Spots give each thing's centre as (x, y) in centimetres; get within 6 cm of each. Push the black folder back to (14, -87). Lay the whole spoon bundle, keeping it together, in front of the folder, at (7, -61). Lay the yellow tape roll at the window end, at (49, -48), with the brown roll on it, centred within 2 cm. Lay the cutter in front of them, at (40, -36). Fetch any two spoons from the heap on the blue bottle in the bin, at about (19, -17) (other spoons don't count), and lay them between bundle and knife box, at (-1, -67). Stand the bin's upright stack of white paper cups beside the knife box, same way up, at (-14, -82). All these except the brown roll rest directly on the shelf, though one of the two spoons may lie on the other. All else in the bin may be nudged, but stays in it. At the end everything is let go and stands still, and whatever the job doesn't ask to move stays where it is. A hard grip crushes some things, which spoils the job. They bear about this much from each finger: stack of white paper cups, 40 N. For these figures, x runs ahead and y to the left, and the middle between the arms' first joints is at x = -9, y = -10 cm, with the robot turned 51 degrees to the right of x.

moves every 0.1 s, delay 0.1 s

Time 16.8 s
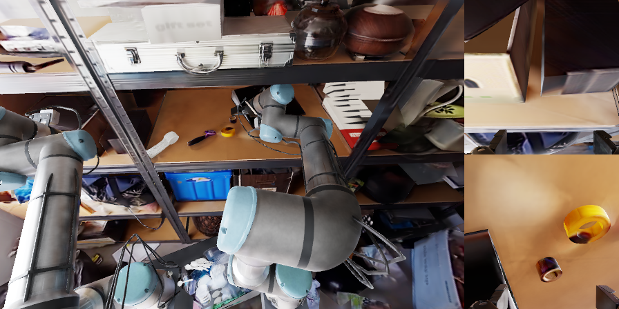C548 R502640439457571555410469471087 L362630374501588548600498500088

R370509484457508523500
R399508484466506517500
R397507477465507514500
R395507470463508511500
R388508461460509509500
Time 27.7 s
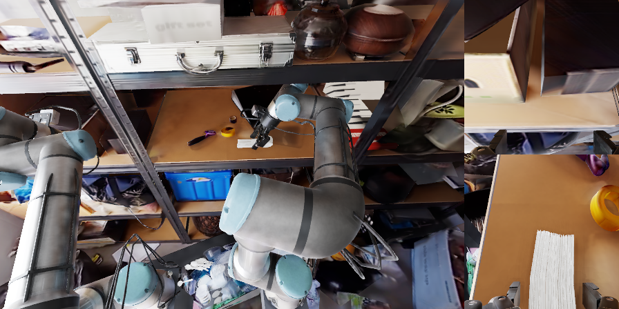C548 R518656406456590499497500600066 L362630374501588548600498500088

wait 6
R499495500502498499500
R499491500504497498500
R499486500510492496512
R499482499514489494512
R499480499519485493522
R498480498521483492522
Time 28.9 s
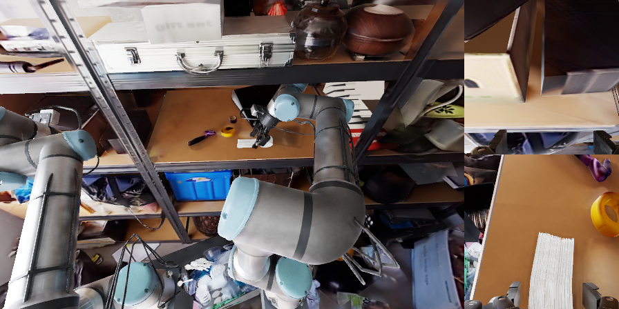C548 R518653406458591502492494599068 L362630374501588548600498500088

R498484498517486493516
R498489499512490495510
R499493499507494497505
R499496499503497498500
R500498499
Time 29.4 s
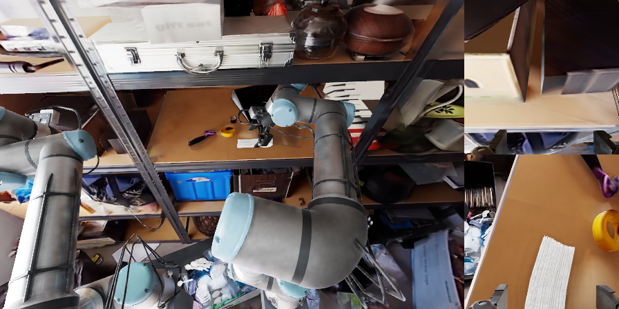C548 R517649406462592512479479595087 L362630374501588548600498500088

hold
hold
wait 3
R498501501
R493503503499498496500
R486506506497496490500
